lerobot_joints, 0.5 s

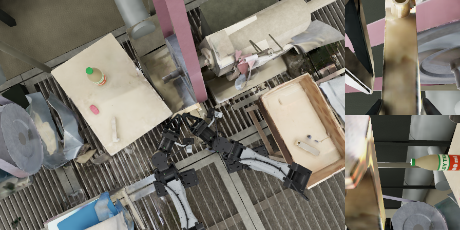R joints 48 58 28 28 17 88, 277 51 278, 86 51 -3, 0 -6 -100, 97. L joints 6 45 27 21 49 89, 281 84 305, 74 -68 3, 3 -1 -100, 27. Camera 222 127 1487, 6 -2 -100, -32 -95 0
{"right_j1.pos": 47.8, "right_j2.pos": 58.2, "right_j3.pos": 28.4, "right_j4.pos": 27.9, "right_j5.pos": 17.2, "right_j6.pos": 87.7, "right_grip.pos": 99, "left_j1.pos": 6.2, "left_j2.pos": 44.7, "left_j3.pos": 26.6, "left_j4.pos": 20.6, "left_j5.pos": 48.7, "left_j6.pos": 88.8, "left_grip.pos": 27}

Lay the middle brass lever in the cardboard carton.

{"right_j1.pos": 46.9, "right_j2.pos": 58.1, "right_j3.pos": 30.5, "right_j4.pos": 29.1, "right_j5.pos": 17.4, "right_j6.pos": 87.4, "right_grip.pos": 100, "left_j1.pos": 6.2, "left_j2.pos": 44.7, "left_j3.pos": 26.6, "left_j4.pos": 20.6, "left_j5.pos": 48.7, "left_j6.pos": 88.7, "left_grip.pos": 0}
